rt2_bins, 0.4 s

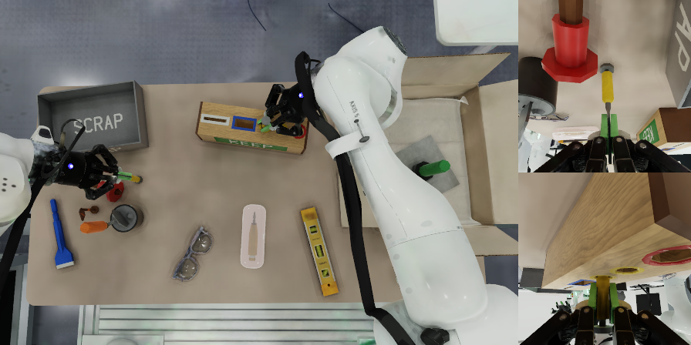R 656 -3 101, -27 66 -70, -92 -38 0, 16. L 526 338 89, -6 -57 -82, 100 -10 0, 4. Camera 445 -2 904, 11 1 -99, 1 -100 -1

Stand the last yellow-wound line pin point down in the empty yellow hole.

0 128 128 128 128 128 128 175 128 128 128 128 128 128 255
